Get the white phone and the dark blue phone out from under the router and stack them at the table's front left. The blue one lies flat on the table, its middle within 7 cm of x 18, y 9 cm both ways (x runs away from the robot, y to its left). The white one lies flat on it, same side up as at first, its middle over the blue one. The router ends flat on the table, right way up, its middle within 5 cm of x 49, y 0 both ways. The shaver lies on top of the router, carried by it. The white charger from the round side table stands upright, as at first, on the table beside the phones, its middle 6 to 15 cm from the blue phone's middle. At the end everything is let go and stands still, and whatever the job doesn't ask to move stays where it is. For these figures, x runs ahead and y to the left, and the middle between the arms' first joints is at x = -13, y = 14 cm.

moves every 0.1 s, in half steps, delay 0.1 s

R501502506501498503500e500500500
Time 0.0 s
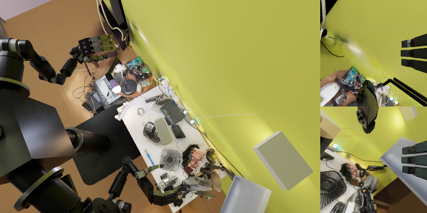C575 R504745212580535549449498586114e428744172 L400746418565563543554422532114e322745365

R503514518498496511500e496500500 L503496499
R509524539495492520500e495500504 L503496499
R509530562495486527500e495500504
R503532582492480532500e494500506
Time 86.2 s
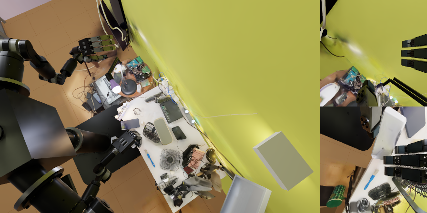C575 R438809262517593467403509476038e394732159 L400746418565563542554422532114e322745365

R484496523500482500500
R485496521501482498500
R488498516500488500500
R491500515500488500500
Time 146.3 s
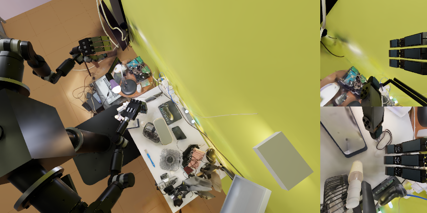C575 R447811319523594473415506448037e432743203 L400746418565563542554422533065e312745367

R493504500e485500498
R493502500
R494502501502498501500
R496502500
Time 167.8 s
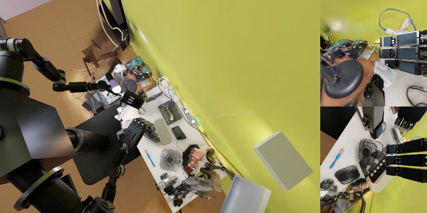C575 R463762278529595492411524462040e421738152 L448805350505567574599488505018e327742350

L497500482499498502500
L496500476
L495500474
L496500472
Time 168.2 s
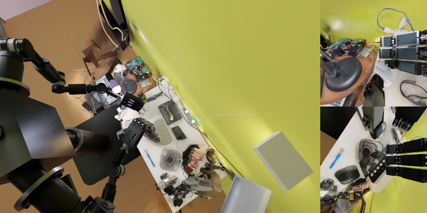C575 R463762278529595492411524462040e421738152 L447805345503567574599489506018e327742346

L496500472
L495500471
L495500474
L495500474
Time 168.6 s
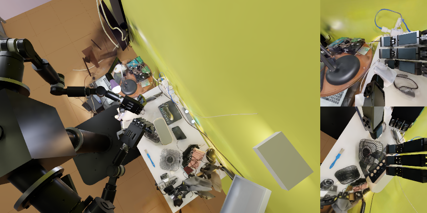C575 R463762278529595492411524462040e421738152 L446805340504567574599489506018e326741343

L493500472
L491500473
L491500473
L491500473
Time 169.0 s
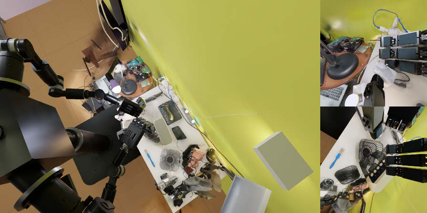C575 R463762278529595492411524462040e421738152 L445804334504567574599488506018e324740339

L491500473
L491500473
L491500473
L494500482
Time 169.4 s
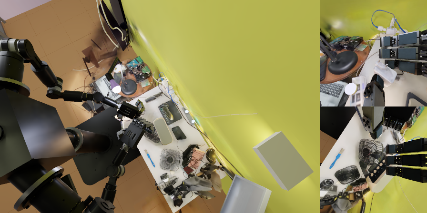C575 R463762278529595492411524462040e421738152 L443804328504567574599488506018e323739337

L492500483
L488500478e487502506
L489500479e489502510
L495512492
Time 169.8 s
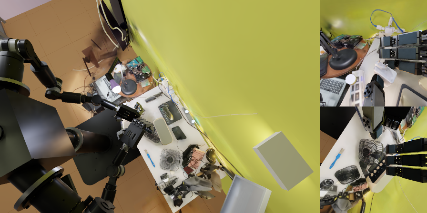C575 R463762278529595492411524462040e421738152 L441804323504568574599488505018e321739337

L498526499
L500524500
L500516500
L500512500
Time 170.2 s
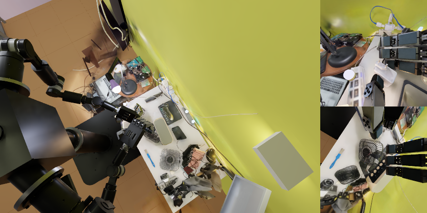C575 R463762278529595492411524462040e421738152 L440809323504567574599489505018e322740340

L498508499498500499509
L498502499498500499509
hold
hold
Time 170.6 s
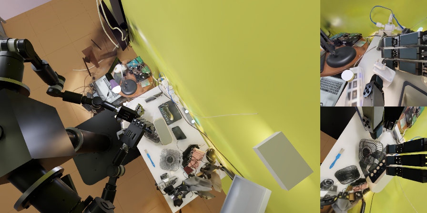C575 R463762278529595492411524462040e421738152 L441809324504567574599488505026e322740341

hold
hold
L500502500500500500508
L500500500500500500508
hold
